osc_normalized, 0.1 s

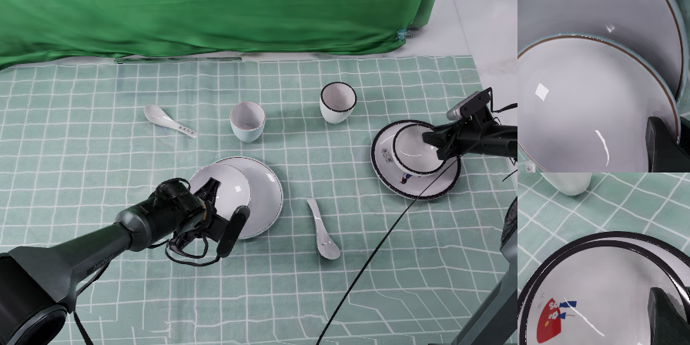R 473 -392 52, 48 54 -69, 63 -76 -16, 15. L 295 75 43, 27 -7 -96, -82 50 -27, 10. Camera -12 -10 885, 43 -3 -90, -1 -100 2

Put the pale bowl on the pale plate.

[-0.003, -0.004, 0.005, 0.000, 0.000, 0.000, 0.40, -0.001, 0.002, 0.001, 0.000, 0.000, 0.000, 1.00]
